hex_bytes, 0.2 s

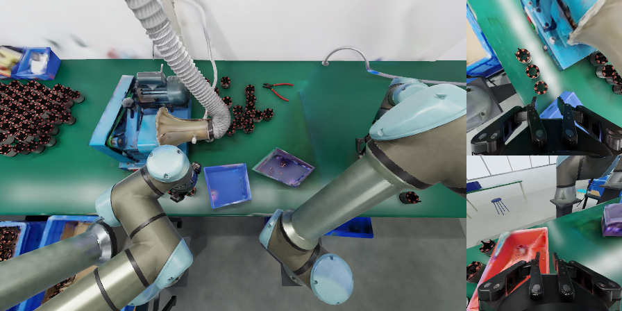R 547 731 218, -18 65 -74, -92 15 35, 32. L -151 666 114, -6 100 4, 49 0 87, 50. Camera 788, 0 95 32, 100 0 0

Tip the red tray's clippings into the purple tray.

7E8803812800800800A1A8008008008008008006C9
